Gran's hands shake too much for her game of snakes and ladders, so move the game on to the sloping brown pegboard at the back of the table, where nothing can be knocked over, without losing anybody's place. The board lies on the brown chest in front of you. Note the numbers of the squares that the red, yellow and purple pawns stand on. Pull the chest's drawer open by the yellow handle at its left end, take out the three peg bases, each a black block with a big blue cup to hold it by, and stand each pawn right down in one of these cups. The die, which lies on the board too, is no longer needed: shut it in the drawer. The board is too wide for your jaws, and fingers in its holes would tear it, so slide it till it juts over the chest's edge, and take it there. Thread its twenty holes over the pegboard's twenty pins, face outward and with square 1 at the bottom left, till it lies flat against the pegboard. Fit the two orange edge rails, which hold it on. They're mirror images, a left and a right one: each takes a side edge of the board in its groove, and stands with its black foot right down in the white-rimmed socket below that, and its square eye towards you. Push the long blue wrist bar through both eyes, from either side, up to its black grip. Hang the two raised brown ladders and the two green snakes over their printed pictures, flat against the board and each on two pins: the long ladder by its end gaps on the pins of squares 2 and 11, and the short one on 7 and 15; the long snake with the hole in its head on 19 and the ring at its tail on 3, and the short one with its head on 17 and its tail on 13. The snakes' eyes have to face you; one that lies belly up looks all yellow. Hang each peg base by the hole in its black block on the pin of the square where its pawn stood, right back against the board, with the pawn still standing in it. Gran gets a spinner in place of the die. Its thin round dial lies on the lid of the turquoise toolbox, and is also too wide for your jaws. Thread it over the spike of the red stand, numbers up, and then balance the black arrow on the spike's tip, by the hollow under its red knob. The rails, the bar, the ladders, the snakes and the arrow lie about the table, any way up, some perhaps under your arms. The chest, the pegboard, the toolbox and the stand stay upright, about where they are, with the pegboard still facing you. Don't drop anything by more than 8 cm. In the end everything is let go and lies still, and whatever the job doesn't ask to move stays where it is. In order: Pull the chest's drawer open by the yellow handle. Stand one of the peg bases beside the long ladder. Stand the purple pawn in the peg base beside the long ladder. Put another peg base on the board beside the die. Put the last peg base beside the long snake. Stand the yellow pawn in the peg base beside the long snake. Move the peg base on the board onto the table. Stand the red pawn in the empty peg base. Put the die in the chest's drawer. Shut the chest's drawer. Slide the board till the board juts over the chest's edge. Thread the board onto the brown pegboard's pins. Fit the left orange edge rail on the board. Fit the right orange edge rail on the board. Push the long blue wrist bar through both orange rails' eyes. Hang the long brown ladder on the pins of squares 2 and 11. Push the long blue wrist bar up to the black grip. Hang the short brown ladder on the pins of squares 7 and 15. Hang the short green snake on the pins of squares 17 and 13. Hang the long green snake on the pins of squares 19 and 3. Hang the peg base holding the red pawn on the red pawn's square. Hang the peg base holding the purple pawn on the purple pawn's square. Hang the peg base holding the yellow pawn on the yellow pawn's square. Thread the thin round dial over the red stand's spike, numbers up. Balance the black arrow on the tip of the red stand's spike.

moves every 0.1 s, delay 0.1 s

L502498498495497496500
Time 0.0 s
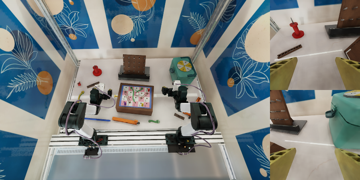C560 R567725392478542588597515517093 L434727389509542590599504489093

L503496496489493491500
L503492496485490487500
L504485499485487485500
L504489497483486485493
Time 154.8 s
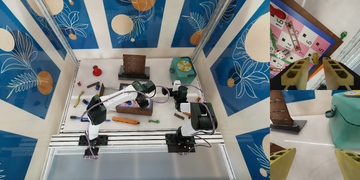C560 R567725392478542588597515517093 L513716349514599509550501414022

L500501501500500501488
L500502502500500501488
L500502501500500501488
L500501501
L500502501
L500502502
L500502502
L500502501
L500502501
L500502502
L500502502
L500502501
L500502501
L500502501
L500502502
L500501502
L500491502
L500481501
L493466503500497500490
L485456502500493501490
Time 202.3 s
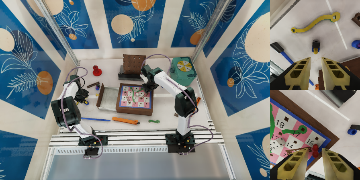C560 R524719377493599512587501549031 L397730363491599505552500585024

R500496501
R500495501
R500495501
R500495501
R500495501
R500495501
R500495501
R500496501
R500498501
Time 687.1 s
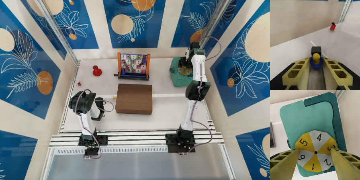C560 R599706423505594534599501483074 L396742364421534552555501583028

R508477544523501496500
R506490536517501497500
R505501530511501498500
R504505524508501499500
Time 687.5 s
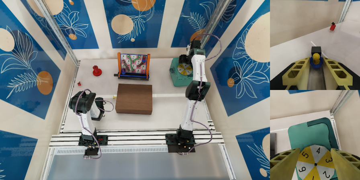C560 R600702433508587549599501483074 L396742364421534552555501583028

R503506518506500499500
R502499514506500499500
R502492513507501499500
R502494511506501499500
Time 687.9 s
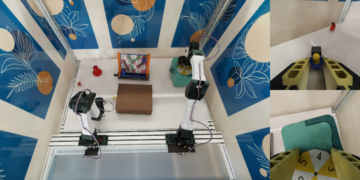C560 R601708434507588547599501483074 L396742364421534552555501583028

R502497509505501499500
R502499508504501499500
R501501507503500499500
R501502506502500500500
R500505505501500500500
R501504505
R501504505
R501504505
R501504505
R501504505
R501504505
R501504505
R501504505
R501504505
R500504505
R501504505
R501504505
R500504505
R500505502500501500500
R500505499498501500500
R499506496497501500500
R499506493496501500500
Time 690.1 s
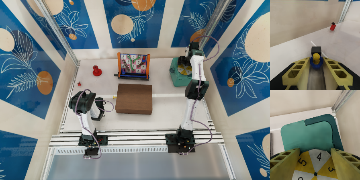C560 R601708434507588547599501483074 L396742364421534552555501583028

R499507491495501501500
R499506488494501501500
R498506486493500501500
R497506484492500501500
R497506481491500501500
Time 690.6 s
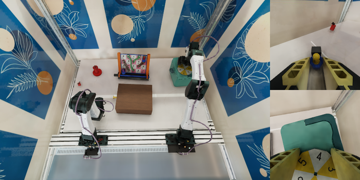C560 R601708434507588546599501483074 L396742364421534552555501583028

R497506480490500501500
R497506480490500502500
R496505479490500502500
R497506480490500501500
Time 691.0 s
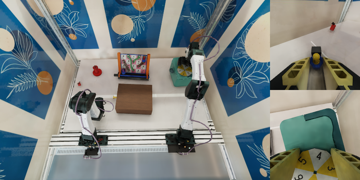C560 R600708431506590542599501483074 L396742364421534552555501583028

R497505481491501501500
R497504480491501501500
R497504481491501501500
R497504482491501501500
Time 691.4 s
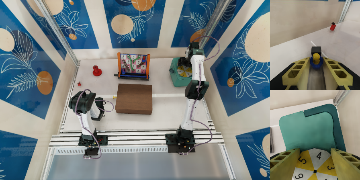C560 R600708429506592539599501483074 L396742364421534552555501583028

R497504484492501501500
R498503488495501501500
R499504490495501501500
R499504490495501501500
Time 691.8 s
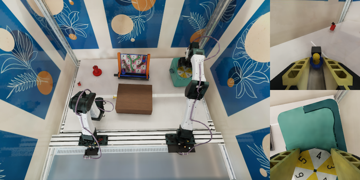C560 R599708427505593536599501483074 L396742364421534552555501583028

R498503490495501501500
R498503490496501501500
R499503491496501500500
R499504491496501500500
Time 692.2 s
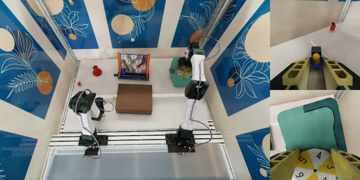C560 R599708426505593535599501483074 L396742364421534552555501583028

R499503491496501500500
R499503491496501501500
R498504491496501501500
R498504491496500501500
R499503491496501500500
R499503491496501500500
R499503491496501500500
R498503489495501501500
R498503487494501501500
R498503485493501501500
R497503483492501501500
R497503482492500501500
R497503484493501501500
R498503487494501501500
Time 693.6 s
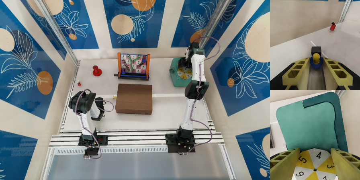C560 R599709424505595532599501483074 L396742364421534552555501583028

R498503487494501501500
R498503487494501501500
R498503488495501501500
R499503488495501501500
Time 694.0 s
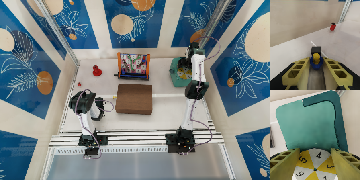C560 R599709424505595532599501483074 L396742364421534552555501583029

R499503489495500501500
R498503489495500501500
R498503489495500501500
R498503489495500501500
R498503489495500501500
R498503489495500500500
R498503489495500500500
R499503490495501500500
R499503490495501501500
R499503490496501501500
R500503494
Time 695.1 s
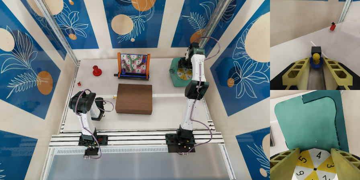C560 R599709422504595529599501483074 L396742364421534552555501583029

R500503496
R499503496
R499503496
R499503496
R499503496
R499503496
R500503496
R500503496
R500503496
R499503496
R501494505504500499500 L502488510506500499490
R503485515509500498500 L503477520512500498490
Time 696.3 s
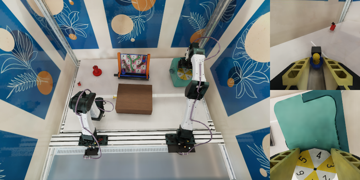C560 R599709422504596529599501483074 L396742364421534552555501583029

R504473521515502498500 L509463534515503497490
R506461528522503498500 L514450545518505496490
R506449526527508500495 L524448550514510496490
R507437525532513501495 L533452551508514496490
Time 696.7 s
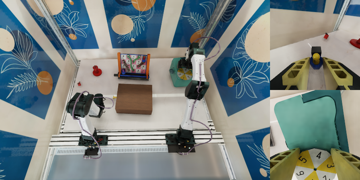C560 R599709422504595530598501483074 L397734371422528556555491583029

R507431523533515502493 L537464543501516497490
R507427524535515503495 L537472536497517498490
R508427524535515503500 L535477530496516498490
R508436523531511502500 L527484521496513499490
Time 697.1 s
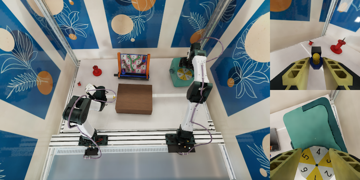C560 R598703421506591540595506471065 L407719386431526568565481573029

R508438522530511503500 L529480521497513499490
R508439520530512504500 L533477522497514499490
R507437516531513505500 L539470526499515498490
R506437518530510503500 L532473522500513498490
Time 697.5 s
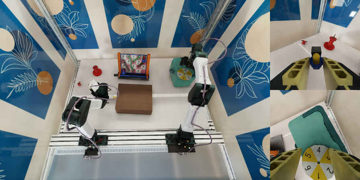C560 R599700421508588547592512463065 L414717391437529572571484568029

R506435518531510504493 L533474518499513498490
R506435517532510504493 L535475517497514499490
R505437513532511506500 L542470520498516499490
R505438515530509504500 L534472516500513498490
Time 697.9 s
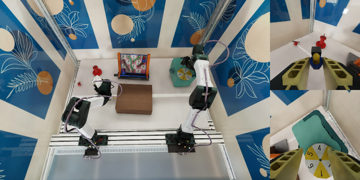C560 R599696419509583555587520455059 L425711397447532578579485559029

R505435516531509505500 L535474514499514498490
R505436515532509506500 L538475512498514499490
R504438510532510507500 L546470515498516498490
R504438512530508505500 L538472512499514498490
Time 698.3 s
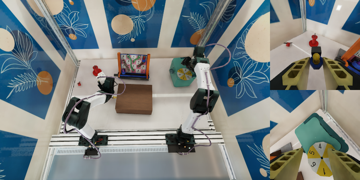C560 R599694417510579561581529449059 L435707401456535583585487551029

R504436513531508505494 L538476510498514498490
R503437512532509506494 L540479508496514499490
R503439508533509508500 L548476509496516499490
R504439510531507506500 L540479508498514499490
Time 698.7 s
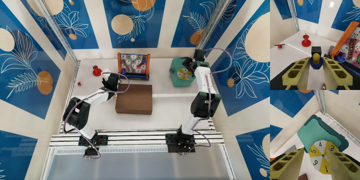C560 R599693416511574566575537446053 L444703403464538585589487543029

R504437511532507506500 L539487506496514500490
R503437510533508507500 L541493505494514501490
R502440505533508508500 L550491507493516501490
R502439508531506506500 L542491506495514500490
